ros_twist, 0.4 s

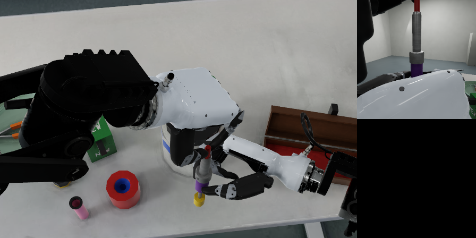R 316 12 229, -37 92 9, 93 37 1, 17, tips -26 119 184, -32 163 205, -38 125 157, -59 130 148, -79 136 140. L 317 4 347, -28 -16 -95, 57 -82 -4, 6, tips 10 124 195, 12 165 201, 23 127 151, 45 133 145, 66 138 140. Camera 82 64 888, 47 -4 -88, -8 -100 0

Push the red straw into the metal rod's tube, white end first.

right_twist: {linear: {x: 0.000, y: 0.000, z: 0.000}, angular: {x: 0.00, y: 0.00, z: 0.00}}
right_gripper: {position: 0.000}
right_thumb: {thumb_x: 0.000, thumb_y: 0.000, thumb_z: 0.000}
right_index: {index_x: 0.000, index_y: 0.000, index_z: 0.000}
right_middle: {middle_x: 0.000, middle_y: 0.000, middle_z: 0.000}
right_ring: {ring_x: 0.000, ring_y: 0.000, ring_z: 0.000}
right_little: {little_x: 0.000, little_y: 0.000, little_z: 0.000}
left_twist: {linear: {x: -0.001, y: 0.000, z: -0.014}, angular: {x: 0.00, y: 0.01, z: -0.02}}
left_gripper: {position: 0.041}
left_thumb: {thumb_x: 0.000, thumb_y: -0.006, thumb_z: 0.001}
left_index: {index_x: 0.000, index_y: 0.011, index_z: 0.003}
left_middle: {middle_x: 0.000, middle_y: 0.000, middle_z: 0.000}
left_ring: {ring_x: 0.000, ring_y: 0.000, ring_z: 0.000}
left_little: {little_x: 0.000, little_y: 0.000, little_z: 0.000}
